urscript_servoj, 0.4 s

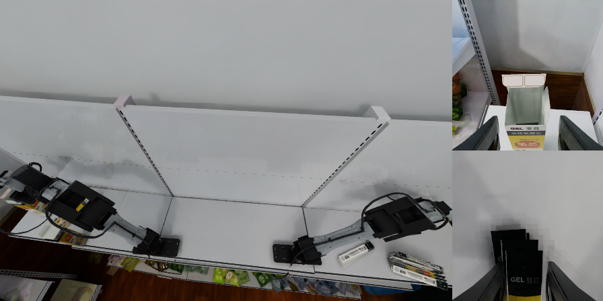R joints -73 131 103 -46 3 12, 136 -791 27, 2 -26 -96, -100 -8 0, 32. L joints 70 103 75 9 -21 -6, 131 839 243, -4 95 -31, 100 3 -2, 45. Camera -121 -12 882, 62 3 -78, 5 -100 0
servoj([-1.2732, 2.2908, 1.7906, -0.8096, 0.0585, 0.2051]) # right
rq_move(171) # right
servoj([1.2173, 1.8040, 1.3149, 0.1500, -0.3752, -0.1059]) # left
rq_move(139) # left

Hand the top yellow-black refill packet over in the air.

rq_move(174) # right
servoj([1.1949, 1.7186, 1.2759, 0.1269, -0.4120, -0.1217]) # left
rq_move(137) # left
